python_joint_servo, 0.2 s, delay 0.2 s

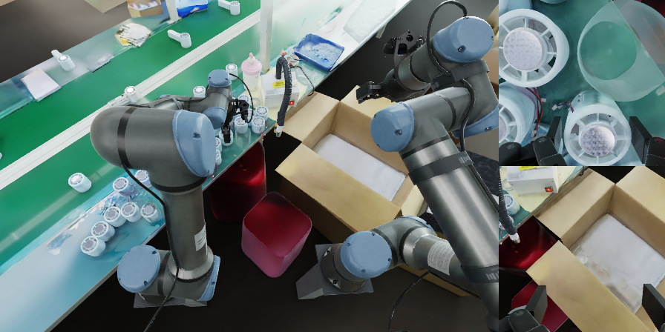R joints -73 -55 -112 -77 83 15, 375 -363 405, 45 0 -90, 0 -100 0, 87. L joints -100 -115 -104 -51 90 73, 554 79 41, 0 0 -100, -99 -11 0, 65. Camera -144 19 954, 51 -3 -86, -6 -100 0
right.servo_j([-1.272, -0.959, -1.962, -1.346, 1.442, 0.256])
right.gripper.move(0.087)
left.servo_j([-1.738, -2.002, -1.819, -0.882, 1.568, 1.283])
left.gripper.move(0.065)

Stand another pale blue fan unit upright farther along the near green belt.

left.servo_j([-1.739, -2.010, -1.815, -0.886, 1.570, 1.282])
left.gripper.move(0.045)
